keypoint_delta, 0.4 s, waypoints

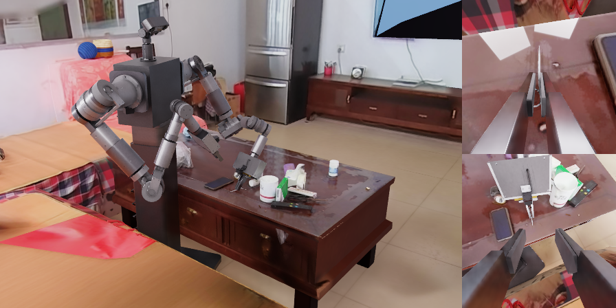R -56 662 1775, 52 81 28, 49 -1 -87, 35. L 33 845 1862, -45 82 -35, -62 0 78, 5. Camera 873, 0 34 94, 100 0 0

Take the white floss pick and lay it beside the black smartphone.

R500500500498500504502500496 L498511507503500496496500505
